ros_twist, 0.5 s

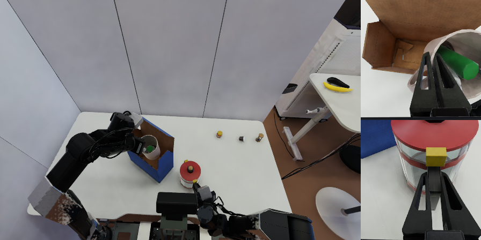R 190 -82 86, 86 37 -35, 40 -92 2, 14. L 295 150 285, 60 -31 -74, -45 -89 1, 6. Camera -45 -3 853, 62 1 -78, 5 -100 3

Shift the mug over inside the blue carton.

right_twist: {linear: {x: -0.001, y: 0.005, z: -0.018}, angular: {x: 0.01, y: -0.01, z: 0.03}}
right_gripper: {position: 0.000}
left_twist: {linear: {x: 0.004, y: -0.006, z: -0.002}, angular: {x: -0.01, y: -0.01, z: 0.03}}
left_gripper: {position: 0.000}
